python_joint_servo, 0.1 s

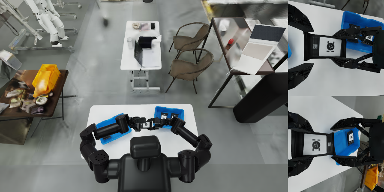R joints -35 -42 60 -90 -12 7 41, 438 -30 194, 16 75 -65, 98 -3 20, 58. L joints -56 40 -79 -113 14 58 -34, 434 42 206, 20 -35 -91, -98 -2 -21, 85. Camera -114 -18 1574, 54 1 -84, -1 -100 -2
right.servo_j([-0.606, -0.739, 1.049, -1.569, -0.209, 0.117, 0.713])
right.gripper.move(0.058)
left.servo_j([-0.981, 0.694, -1.378, -1.969, 0.240, 1.012, -0.599])
left.gripper.move(0.085)

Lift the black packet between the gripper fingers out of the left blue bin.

right.servo_j([-0.501, -0.866, 0.966, -1.691, -0.327, 0.219, 0.552])
right.gripper.move(0.042)
left.servo_j([-0.837, 0.800, -1.203, -2.086, 0.367, 1.152, -0.430])
left.gripper.move(0.090)
